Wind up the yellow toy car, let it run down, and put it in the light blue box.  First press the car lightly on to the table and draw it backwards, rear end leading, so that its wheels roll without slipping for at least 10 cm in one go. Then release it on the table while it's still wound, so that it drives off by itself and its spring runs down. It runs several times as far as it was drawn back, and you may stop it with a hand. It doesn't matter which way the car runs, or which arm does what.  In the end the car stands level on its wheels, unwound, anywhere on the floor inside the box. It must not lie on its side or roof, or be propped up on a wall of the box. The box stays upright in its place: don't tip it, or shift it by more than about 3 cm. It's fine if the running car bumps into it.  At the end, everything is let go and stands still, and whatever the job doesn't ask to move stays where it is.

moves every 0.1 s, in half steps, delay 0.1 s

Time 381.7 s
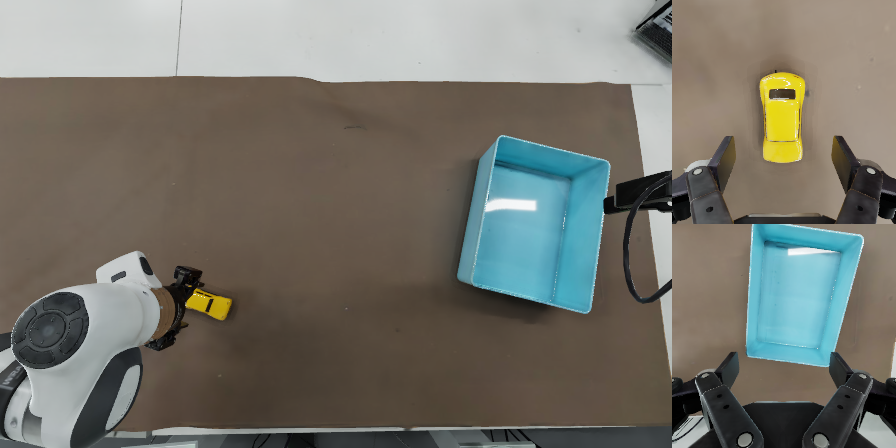C582 R600607271498600499599502490087e603551152 L432672234500600500532500595076e408550133

L503502495
L503502495
L501502496
L502500498
L502500498
L504500497
L504500497
L502500498
L502500498
L504500497
L504514497
L504526497
L503548495
L501562496
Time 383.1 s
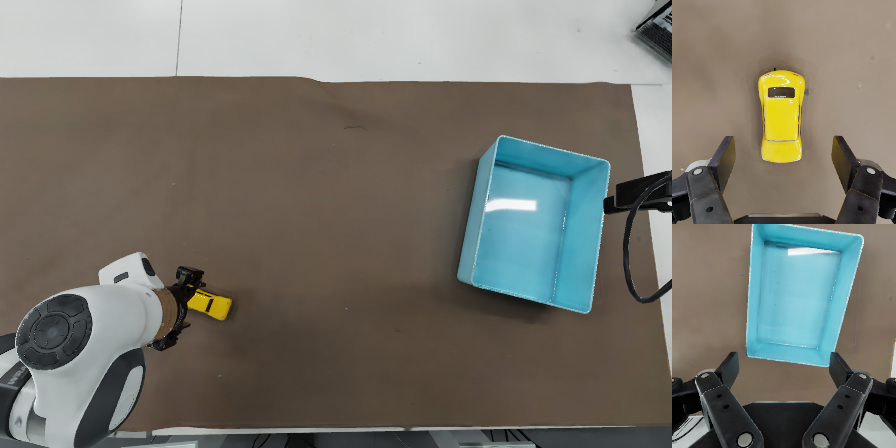C582 R600607271498600499599502490087e603551152 L432674234500600501531499595076e408550134

L502566498
L500562498
L498548500
L496534503
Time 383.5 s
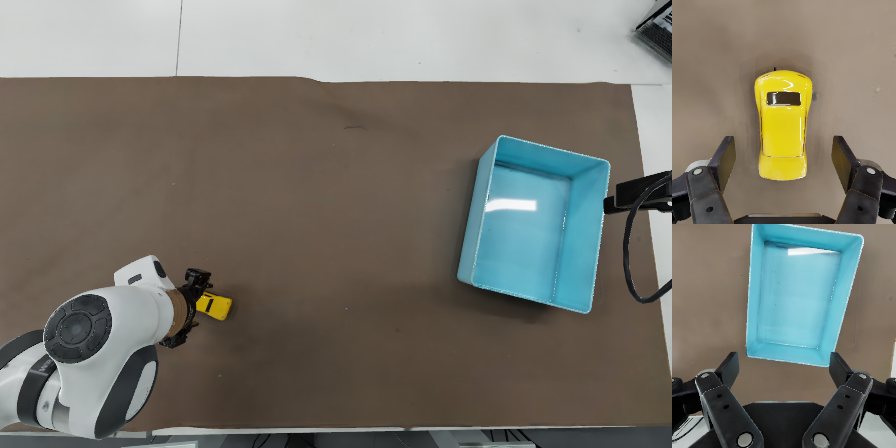C582 R600607271498600499599502490087e603551152 L433683234501600500531499595076e408550139

L494518503
L492508503
L490502503
L488500504503502506500
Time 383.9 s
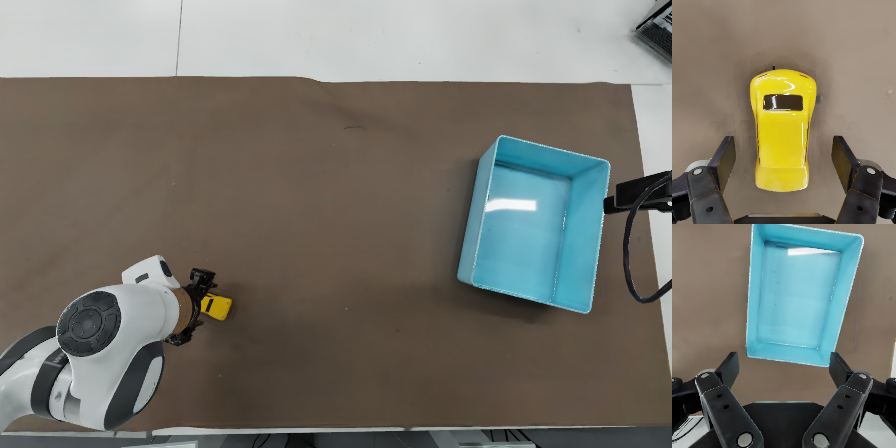C582 R600607271498600499599502490087e603551152 L434686234502600500530500595076e408550143

L490500501
L492500501
L492500499
L492500499
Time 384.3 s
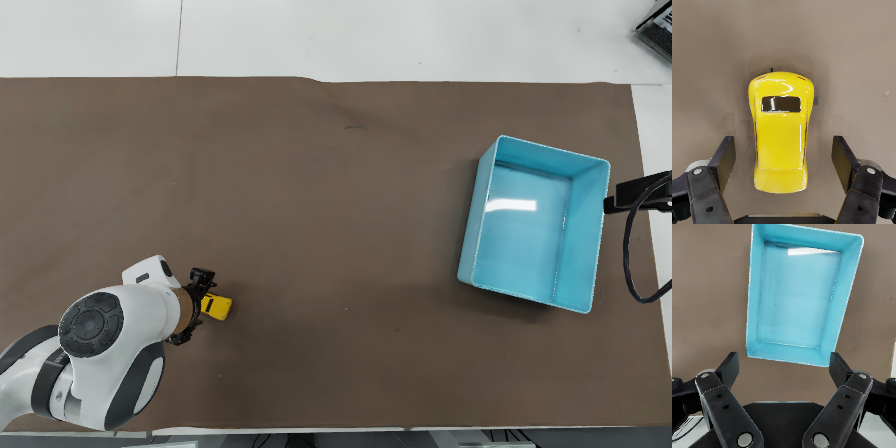C582 R600607271498600499599502490087e603551152 L434686234501600500531499595076e408550143

L492500499
L492500499
L492500499
L492500499
L494500499
L496500501
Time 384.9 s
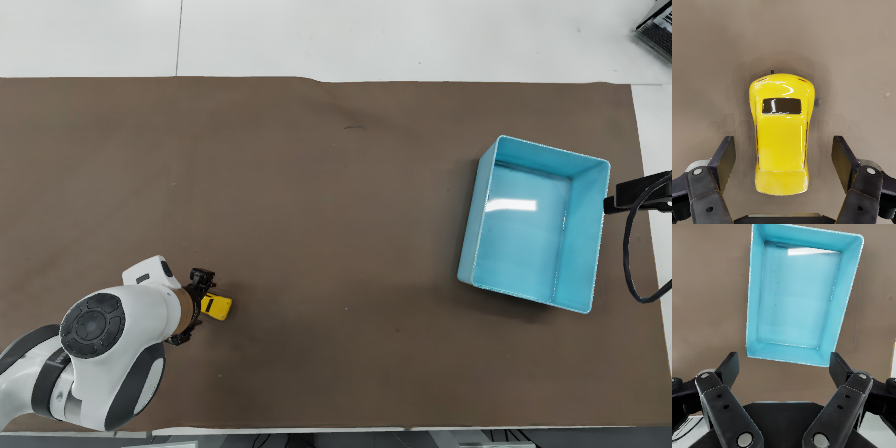C582 R600607271498600499599502490087e603551152 L433686234500600501531499595076e408550143

L496498501
hold
hold
hold
L500498500500500500460
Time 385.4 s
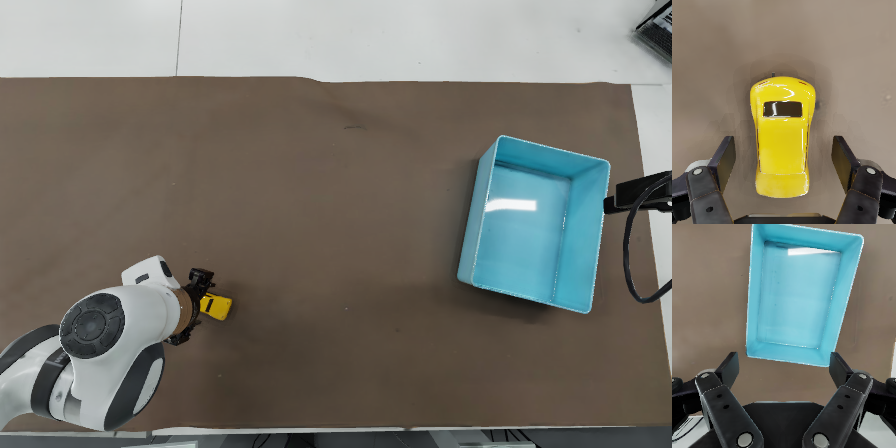C582 R600607271498600499599502490087e603551152 L433686234500600501531499595076e408550143

L500498500500500500460
L500498500500502500460
L500498500500502500460
L500498500500500500460
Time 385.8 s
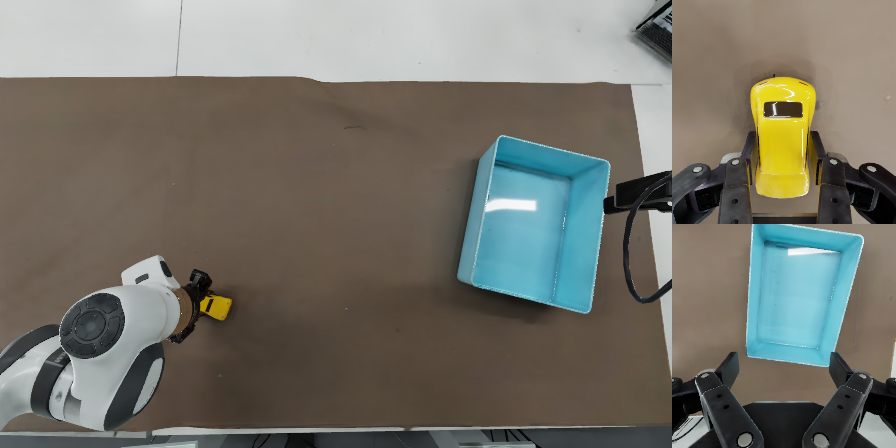C582 R600607271498600499599502490087e603551152 L433686234500600501531499595042e408550143

L500498500500500500460
L500498500500500500460
L500498500500500500460
hold
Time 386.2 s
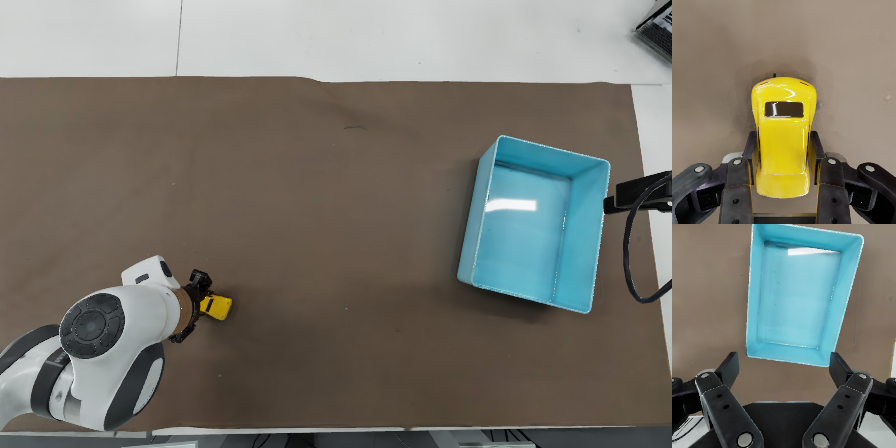C582 R600607271498600499599502490087e603551152 L433686234500600501531499595041e408550143

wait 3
L502482502
L507466505
L532446526500494500490
L555430545498488500490
L591434572498480498490
L614446593496472499490
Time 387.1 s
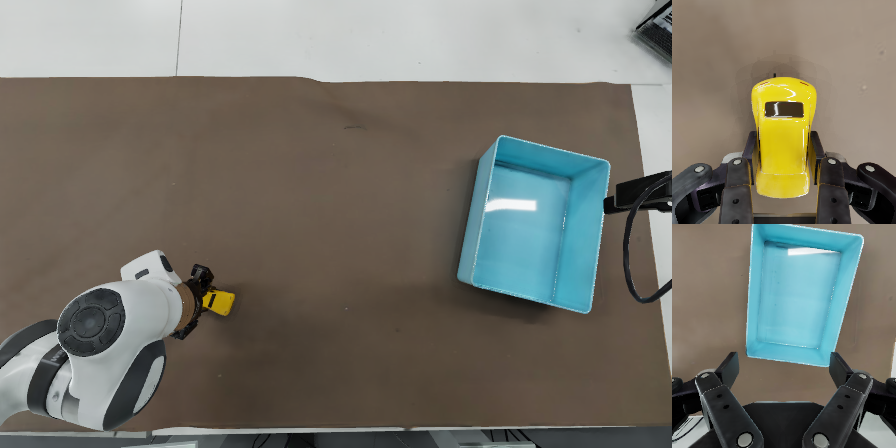C582 R600607271498600499599502490087e603551152 L437681238500600502527498596041e408550143

L624472601494468499490
L628498607492468497490
L622520602489470495490
L615532597489474495490
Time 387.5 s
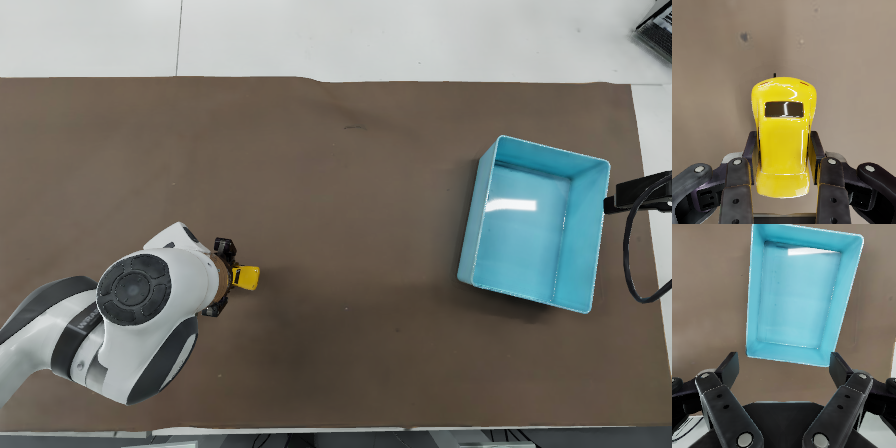C582 R600607271498600499599502490087e603551152 L452672250499600505512495599041e409552151

L599540585490478497490
L587542574490482497490
L569544561492486499490
L556546553492490501490
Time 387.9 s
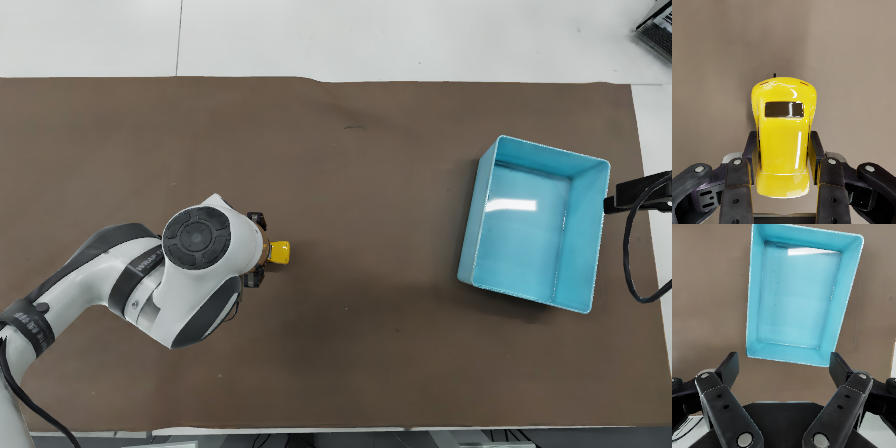C582 R600607271498600499599502490087e603551152 L467676262501600503501497600041e410559168

L538546539494494503490
L529546530494496503490
L517542522494498503490
L512538516
